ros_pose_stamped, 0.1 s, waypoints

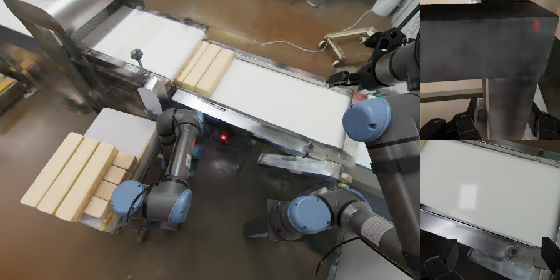R 368 -371 427, 49 0 -87, -1 -100 -1, 88. L 470 393 -358, 29 88 -38, 95 -32 1, 52. Camera -119 29 920, 46 2 -89, 9 -100 2
right_pose: {position: {x: 0.3685, y: -0.3710, z: 0.4268}, orientation: {x: -0.967, y: 0.007, z: -0.256, w: 0.002}}
right_gripper: {position: 0.0876}
left_pose: {position: {x: 0.4703, y: 0.3930, z: -0.3576}, orientation: {x: -0.674, y: -0.488, z: -0.452, w: 0.323}}
left_gripper: {position: 0.0525}

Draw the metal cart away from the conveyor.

left_pose: {position: {x: 0.4696, y: 0.3970, z: -0.3602}, orientation: {x: -0.674, y: -0.487, z: -0.451, w: 0.323}}
left_gripper: {position: 0.0521}
